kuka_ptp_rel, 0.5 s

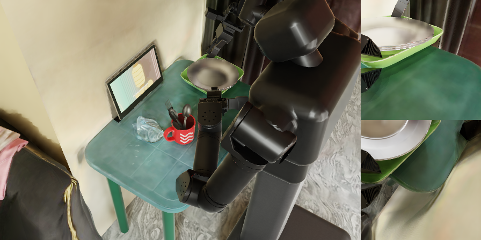R joints -24 -51 16 -89 -11 58 61, 501 -393 40, 32 41 -85, 61 -78 -15, 16. L joints -21 20 -63 -107 -62 5 -42, 346 -187 38, 35 -74 -57, -36 46 -81, 15. Camera -160 805 1138, 37 -55 -75, -83 -56 0

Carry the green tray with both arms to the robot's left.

R: PTP_REL {A1 -2.55, A2 -3.21, A3 -0.94, A4 -5.86, A5 -0.93, A6 6.99, A7 3.11}
R: GRIP(0.0)
L: PTP_REL {A1 -2.63, A2 0.56, A3 -0.34, A4 -7.39, A5 1.61, A6 4.20, A7 -6.90}
L: GRIP(0.0)
